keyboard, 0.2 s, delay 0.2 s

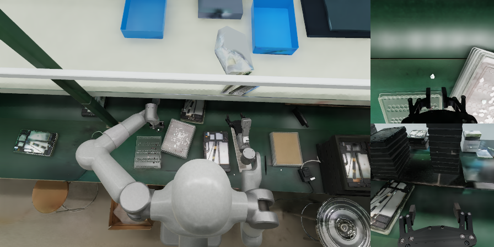R 277 1084 388, -11 29 95, 99 -1 12, 71. L -181 1218 364, 0 100 0, 100 0 1, 20. Camera 1282, -1 95 30, 100 1 0

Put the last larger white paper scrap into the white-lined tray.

L> a2 f6 q1
